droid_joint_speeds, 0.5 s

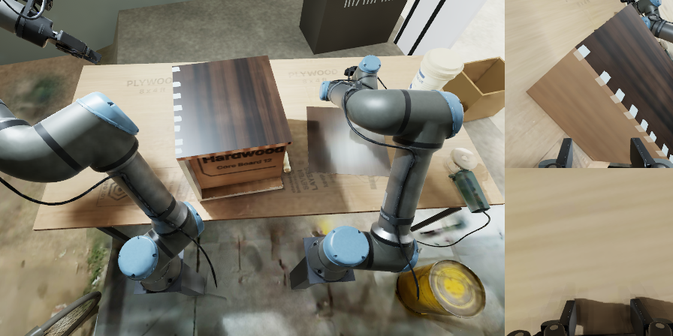R joints -97 -130 -88 -39 91 0, 723 -521 11, 25 -3 -97, -12 -99 0, 49. L joints -48 -109 -47 -148 58 87, 521 405 481, 1 -73 -68, -57 -57 59, 53. Camera -162 -15 1014, 48 -3 -88, -6 -100 0

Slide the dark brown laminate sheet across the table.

[0.00, 0.00, 0.00, 0.00, 0.00, 0.00, 0.44, 0.00, 0.00, 0.00, 0.00, 0.00, 0.00, 0.39]
